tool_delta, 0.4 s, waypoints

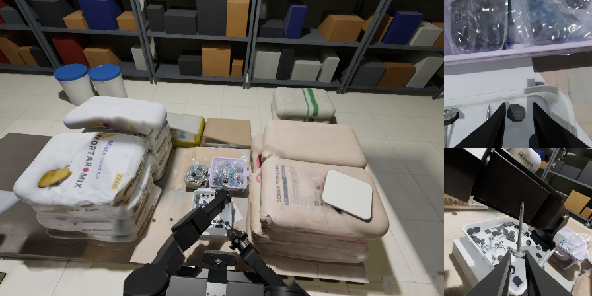R 58 1061 442, -60 9 80, 73 -36 58, 16. L 45 1201 703, 10 88 47, 98 -1 -19, 30. Camera 1218, 2 73 68, 100 -3 0

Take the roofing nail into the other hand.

R500500500500500500484 L493495504501499501501
